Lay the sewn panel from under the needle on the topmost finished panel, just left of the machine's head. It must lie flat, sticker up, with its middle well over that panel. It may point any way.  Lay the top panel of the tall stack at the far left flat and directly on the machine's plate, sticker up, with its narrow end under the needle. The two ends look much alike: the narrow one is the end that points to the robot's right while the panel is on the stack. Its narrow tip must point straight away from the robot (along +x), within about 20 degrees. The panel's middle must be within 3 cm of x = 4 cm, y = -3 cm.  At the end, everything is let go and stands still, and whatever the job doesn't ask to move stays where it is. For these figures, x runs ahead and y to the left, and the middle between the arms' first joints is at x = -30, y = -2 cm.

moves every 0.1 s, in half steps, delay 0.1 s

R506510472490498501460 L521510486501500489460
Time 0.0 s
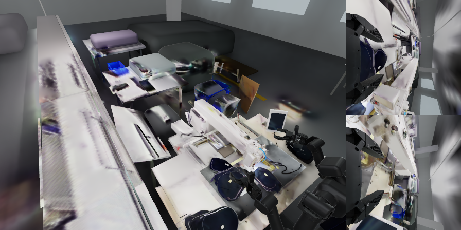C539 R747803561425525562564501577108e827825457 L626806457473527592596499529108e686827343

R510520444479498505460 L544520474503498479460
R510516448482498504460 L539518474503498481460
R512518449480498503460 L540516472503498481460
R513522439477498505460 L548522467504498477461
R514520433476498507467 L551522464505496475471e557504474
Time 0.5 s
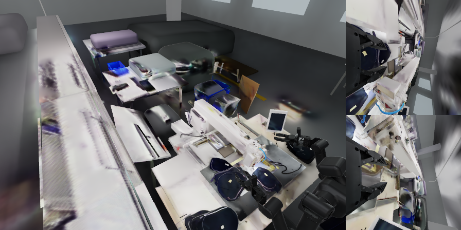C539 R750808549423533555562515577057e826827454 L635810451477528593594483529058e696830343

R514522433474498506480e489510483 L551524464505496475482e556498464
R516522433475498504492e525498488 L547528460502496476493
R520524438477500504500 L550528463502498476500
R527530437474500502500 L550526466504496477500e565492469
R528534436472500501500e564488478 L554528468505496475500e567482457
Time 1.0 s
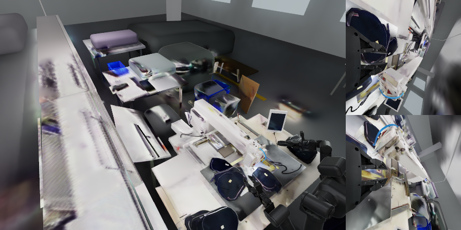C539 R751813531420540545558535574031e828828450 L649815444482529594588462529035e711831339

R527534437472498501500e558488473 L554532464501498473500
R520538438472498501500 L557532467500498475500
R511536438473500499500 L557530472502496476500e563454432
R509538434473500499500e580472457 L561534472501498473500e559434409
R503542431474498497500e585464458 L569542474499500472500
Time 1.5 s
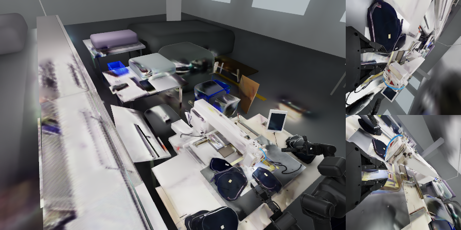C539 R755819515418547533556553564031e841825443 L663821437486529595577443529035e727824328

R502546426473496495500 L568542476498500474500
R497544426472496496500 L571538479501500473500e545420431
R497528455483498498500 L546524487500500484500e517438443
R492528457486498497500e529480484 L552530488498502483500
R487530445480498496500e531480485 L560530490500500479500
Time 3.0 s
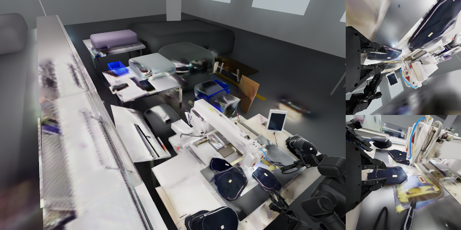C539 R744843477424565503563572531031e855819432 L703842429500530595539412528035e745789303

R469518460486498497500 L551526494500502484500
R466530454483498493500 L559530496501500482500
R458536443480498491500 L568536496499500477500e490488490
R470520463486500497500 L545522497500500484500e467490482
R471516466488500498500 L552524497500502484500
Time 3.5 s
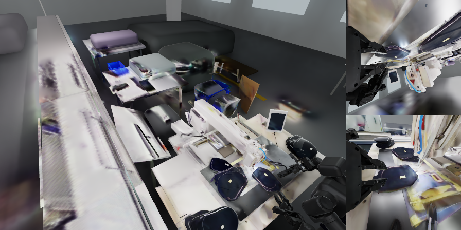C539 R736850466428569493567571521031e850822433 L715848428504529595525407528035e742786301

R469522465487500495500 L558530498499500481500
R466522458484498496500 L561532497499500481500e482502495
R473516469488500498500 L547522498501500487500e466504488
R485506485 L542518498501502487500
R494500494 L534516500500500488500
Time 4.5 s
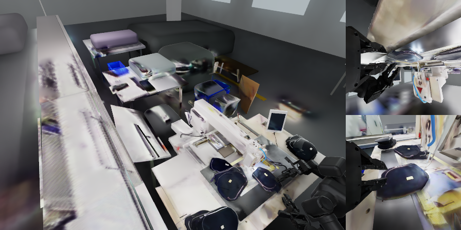C539 R730855458431571486569571514031e845826432 L733857427510528595507404527035e732788298

L513508501500500496500e477508496
L515508501500500496500e472510496
L513506501
L507502499
hold
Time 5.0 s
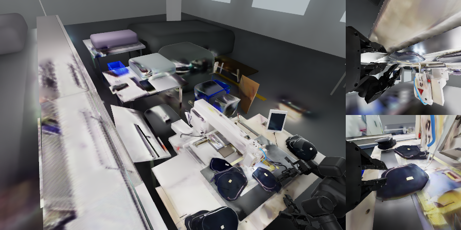C539 R730855458431571486569571514031e844826432 L736859427510527596504404527035e730789298

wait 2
R480522507 L499512506
R459542516 L496524511
R467530510 L494520511
R476522507 L494520511e482524508
R475528509 L493528512e480530512
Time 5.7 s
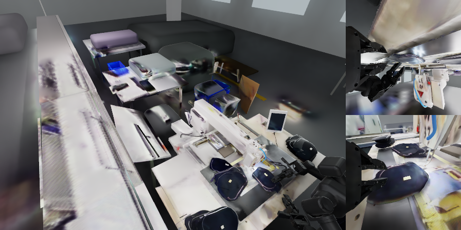C539 R725861461431571486570571513031e840828434 L735862429510528596504404527035e729793299

R481530506 L493532517
R491526500 L493532517
R502520488 L496518511
R508518477 L499506506
R512516466 Le485504499
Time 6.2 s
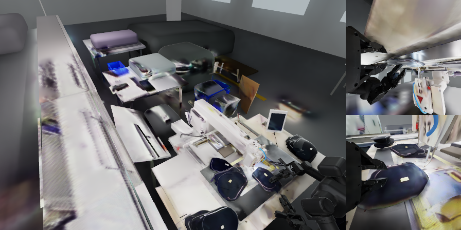C539 R721864462429569487568572514030e837829434 L734868432511528596504404527035e727799302

R514516458 Le483502498
R515518456
R515518456
R517494468497496496500 L501500514
R520470481496494498500 L503500529
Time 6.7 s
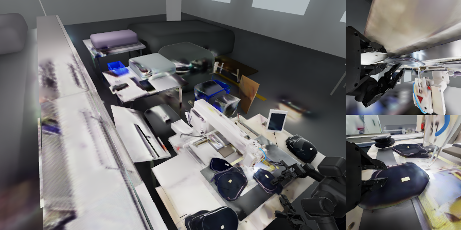C539 R722864456429570487568572514029e839829429 L734868432511528596503404527035e725800302

R527458505497490505500 L504498534
R535466524500488509500 L503498529
R537478529502490505500 L502498522e485518510
R530484524503492504500 L503498515e483514507
R524486518503494504500 L504500514
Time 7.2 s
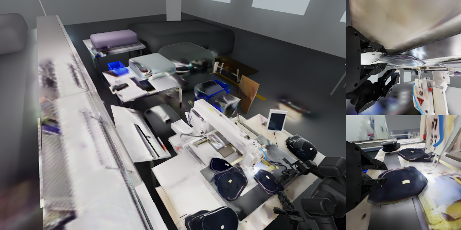C539 R728855456427565479563576517029e844826434 L734868439510528596504404527035e726804305

R521490516501494503500 L504500514
R518492512 L502500513
R518492512502496501500 L503498511
R516492509501496503500 L503498511
R517494511501496503500 L503498511e484510505
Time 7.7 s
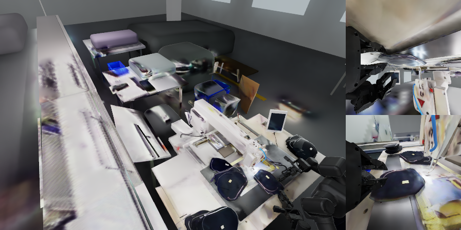C539 R731852458426562475559578519029e847823438 L735869441510528596504404527035e725806307

R517494511499496502500 L501498510e481510506
R513496509 L502500505
R508500507
R505500503
R505502503
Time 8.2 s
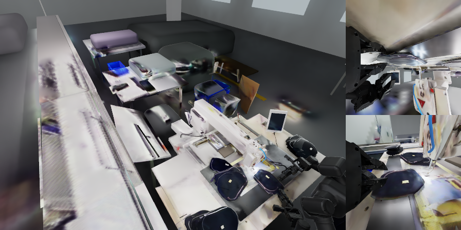C539 R733851459425561474558579519029e849822440 L735868443511527596504404527035e723808307

R505502503
R505502503
R504500502
hold
hold
hold
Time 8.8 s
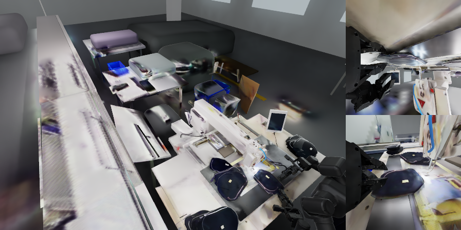C539 R733851460426561474558579520029e849821440 L735868443511527596504404527035e723808307

hold
L500500500500500500465
L500500500500500500465
L500500500500500500474
L498504499498500499483
L500504500498500499483
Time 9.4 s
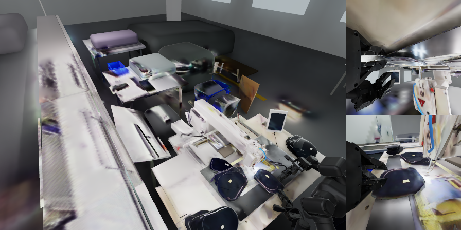C539 R733851459426561474558579520029e849821440 L735868443511527596503404527018e723808308

L500504500497500501483
L498502499
L501502498
L497480494513500498490
L493460487527498497490
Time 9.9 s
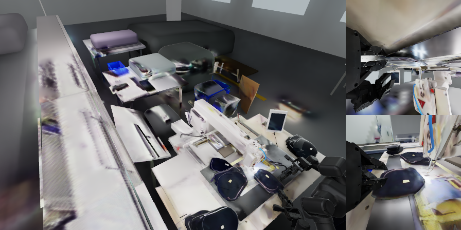C539 R733851459426561474558579520029e849821440 L735867443511526596503403525017e722807307

L479454480530496498484
L470456476529494497488
L449466481520492497490
L435482485507492499490
L427486487504490500490
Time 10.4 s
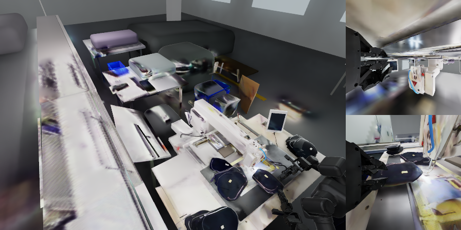C539 R733851459426561474558579520029e849821440 L727858439507505600500400505011e719805305

L426482489506490501490
L426486489504490500490
L423486490504490502490
L455486496502494501490
L455486496502494501490
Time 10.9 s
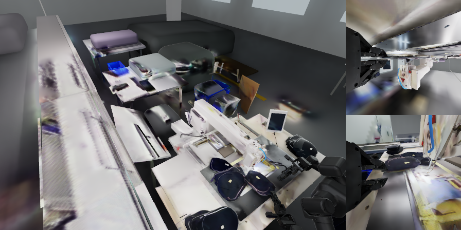C539 R733851459426561474558579520029e849821440 L709857436498504600500400504011e714803303

L441486495503492499490
L426488494504490500490e494498499
L454488497504494500490e502500501
L450492500502494501490
L437490502503492499490
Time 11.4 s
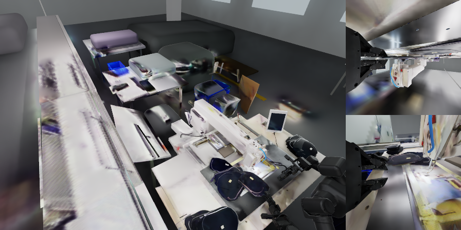C539 R733851459426561474558579520029e849821440 L696856434492503600500400503011e712802303

L424490502504490502490
L455490503504494502490
L455492507502494501490
L439492512503492499490
L423490515504490502490
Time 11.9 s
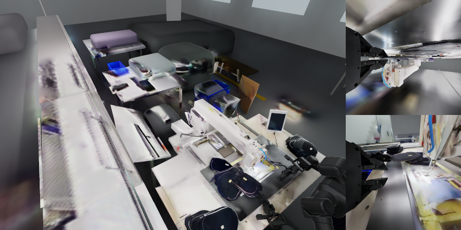C539 R733851459426561474558579520029e849821440 L681856435484503599499400503011e710803304

L453492511504494502490e498516512
L456492514502494501490e499518513
L447494517502492501490
L440490517504492502490
L458492514504494500490
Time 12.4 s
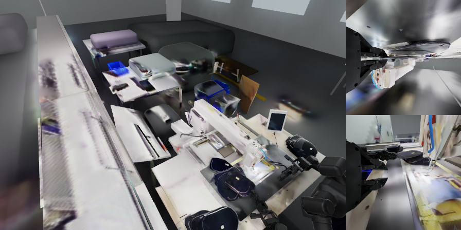C539 R733851459426561474558579520029e849821440 L667856437478503597499400503011e707808307

L468496512502496501490
L473500512
L475498512502498501490
L484496509
L492500507
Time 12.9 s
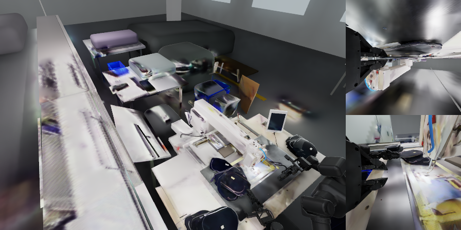C539 R733851459426561474558579520029e849821440 L660857440475503597500400504011e705811310

L493504508
L495504509
L495504509501500498490
L495504509
L499500506
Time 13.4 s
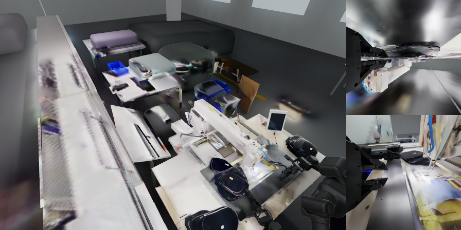C539 R733851459425561474558579520029e849821440 L657860441474504596499400504011e704812311

L502496505
L504494505
L505494503
L505494503
L505494503
L504496502
L501496503
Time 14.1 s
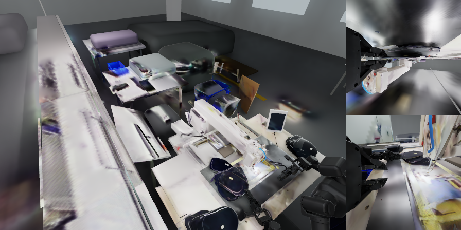C539 R733851459425561474558579520029e849821440 L657860441474504596499400504011e703813312

hold
hold
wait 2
L499504502488500498524
L499508506474500493524
L498508504470500493519
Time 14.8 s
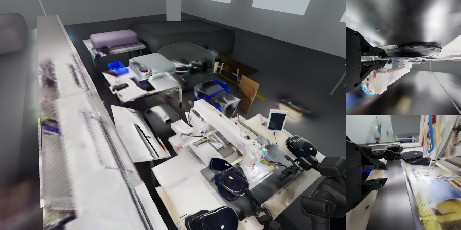C539 R733851459425561474558579520029e849821440 L658860442474510596497401510019e703812311

L496504503472500494508
L502500476483500498500
L510494453
L510502437498494499500
L507500438500490500500
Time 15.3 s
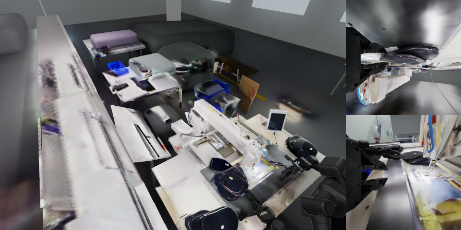C539 R733851459425561474558579520029e849821440 L659860438475525593494403524033e704806307

L494496444503478504500
L482492449504468505500
L482486454508464502500
L482486454510462503500e588502510
L482488454507462504500
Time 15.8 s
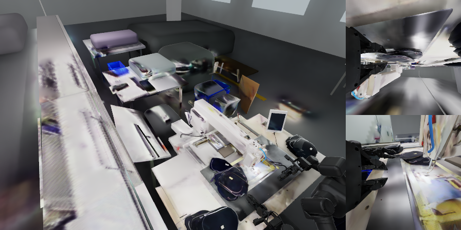C539 R733851459425561474558579520029e849821440 L655857425453519586492402517033e719803304

L481490455507462504500
L479488454507462504500
L479492454505462503500e534506516
L475492454504460505500e521512516
L479492459504464505500
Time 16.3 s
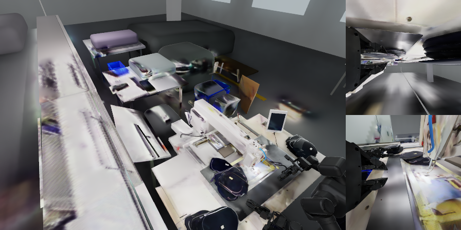C539 R733851459425561474558579520029e849821440 L649854413426512566492401509033e736805309

L477494458504462505500
L475498454503460504500
L475498454503460504500e512532536
L473498453503462504500e490536531
L474498461503464504500
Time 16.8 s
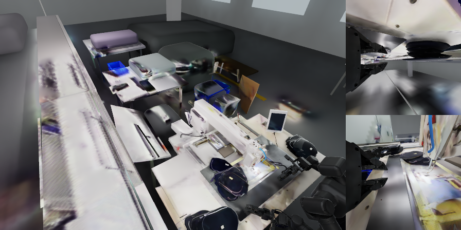C539 R733851459425561474558579520029e849821440 L642852401407506537495400504033e743811318

L473500458503462504500
L473498458502462505500e473546545
L473498458502462505500e463548546
L468496462502464505500
L463496464503466504500
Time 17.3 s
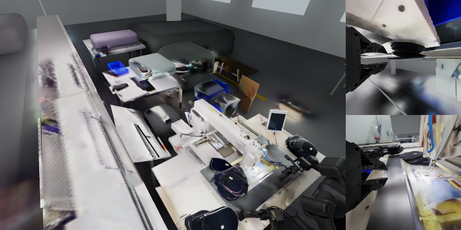C539 R733851459425561474558579520029e849821440 L635851389400502503498400501033e738821328

L454498468501474503500e455534537
L447498476501484503500e444526519
L446496486501492503500
L453498490
L462498491
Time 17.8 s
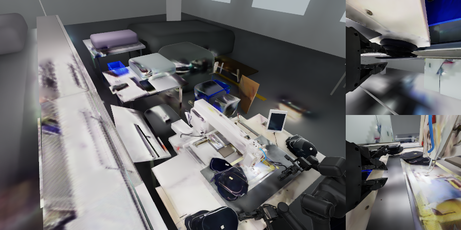C539 R733851459425561474558579520029e849821440 L624851383401500487500400499033e728828335

L479500493e471502491
L482500495e471500491
L482500499
L481500497
L482500495
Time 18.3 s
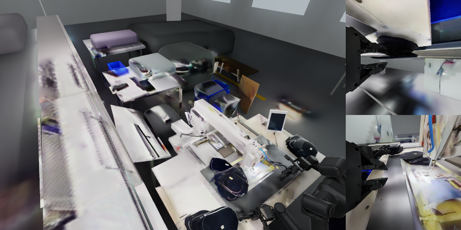C539 R733851459425561474558579520029e849821440 L618850382401500487500400499033e722829335

L482500495
L484502496
L485502494
L489502494
L496500495
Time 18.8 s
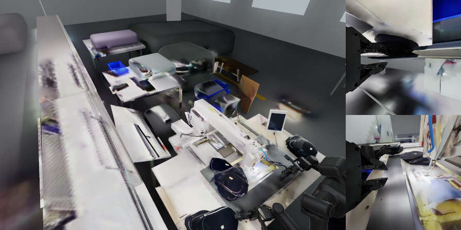C539 R733851459425561474558579520029e849821440 L615850382401500487500400499033e720829335

hold
hold
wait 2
R500500500500500500524 L499500497498500499467
R500500500500500500524 L499500497498500499467
R500500500500500500519 L500500500500500500476
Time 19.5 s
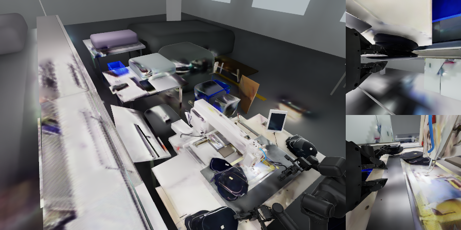C539 R733851459425561474558579520040e849821440 L614850381401500487500400500017e720829334

R500500500500500500507 L502502501500500500492
L502502501500500500490
L500502500500500500490
L500502500500500500490
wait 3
L504476500500504500490
L508454502500506500490
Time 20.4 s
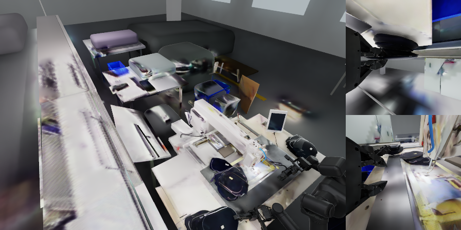C539 R733851459425561474558579520053e849821440 L614850381401501487499400500011e720828333

L527444508499520502490
L547452514500532500490
L559458509498538499490e533420395
L561458509500540500490e527406396
L560460503498540499490
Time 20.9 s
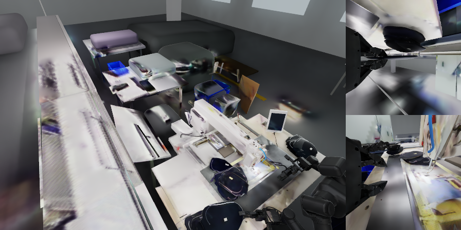C539 R733851459425561474558579520053e849821440 L623838384401500510500400499011e721816316

L559460505498540499490
L558466507498540499490
L556472506497540501490
R507498504498496504500 L555478507497540501490
R514494508496492507500 L553482506496538500490
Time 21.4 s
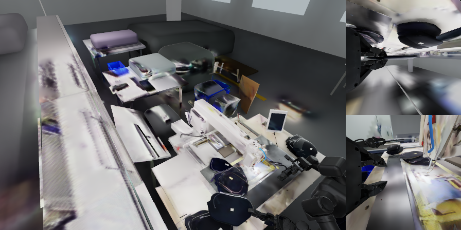C539 R733851459425561473557580520053e849821441 L638829387411499545500400499011e719788296

R518494517495490509500 L551488507496540500490
R517492519493490508500 L551494507498540499490
R518494521493490508500 L549500506497540501490e466418491
R519492520492488510500 L550502505496540500490e465430497
R522492519492488511500 L548502504497540501490
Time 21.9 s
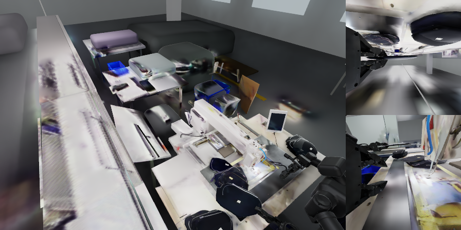C539 R738849462424553462549585520053e850818447 L651827390431499573500400499011e710764290

R521492520492488511500 L550504505497540501490
R521492520492490510500 L549506502497540501490
R519490520492490510500 L550502500497540501490
R520490518492488511500e495480543 L551502498497540501490
R520492518492488511500e493478546 L552504497498542499490
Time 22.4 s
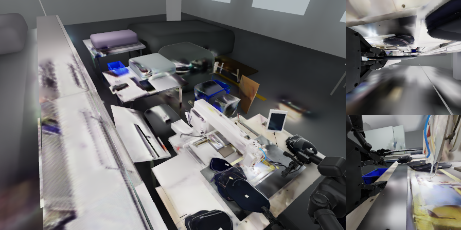C539 R743846465424541450537591518053e849816455 L664827391461499592500400499011e698752292

R522494519493488508500 L549504497498542499490
R520492518492488510500 L547504498497540501490e468484512
R517490519492488511500 L543502501499540502490e471492511
R521490520492488510500 L538500502499540502490
R524490518495486509500 L533500507499540502490
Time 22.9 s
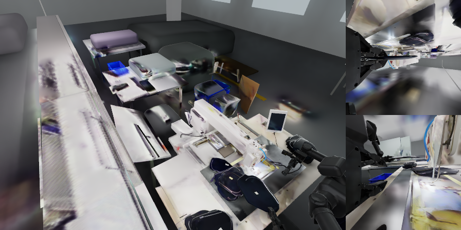C539 R748843469426528439526596513053e847810466 L676827391496500600500400500011e687747296

R524492515495486509500 L532500508500540500490
R521492516492486510500 L529502514500540500490
R520490513492486510500 L527504517499542502490
R519490515494488511500 L525504521501542503490
R520490513494488511500 L522504526502540501490e453528524
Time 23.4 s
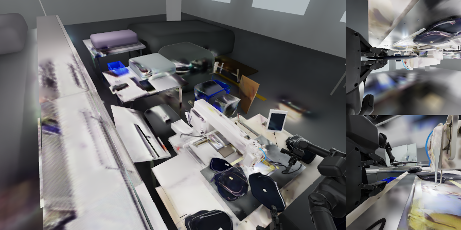C539 R754841473431517430515599509053e846800476 L684828394531500595500400500011e675749302

R521490512492486510500e492462532 L521508532500540500490e450534529
R521492512492486510500e488462534 L517508539502540501490
R522498514494488506500 L514510544502540501490
R518496512494488506500 L515512547502540501490
R517494511493490508500 L513512551501542503490
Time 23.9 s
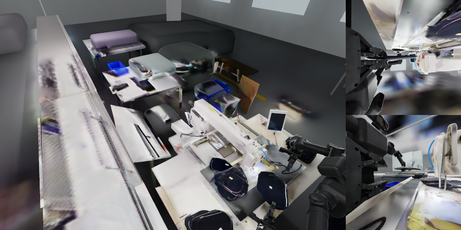C539 R759838476438505422505600503053e844794482 L690830402562500578499400501011e661757312

R515494510492490510500 L512512552501542503490
R506498506497494505500e486482517 L509512558504540502490
R496500498e491480516 L509512558504540502490
L510512560502540501490
L509512562502540501490
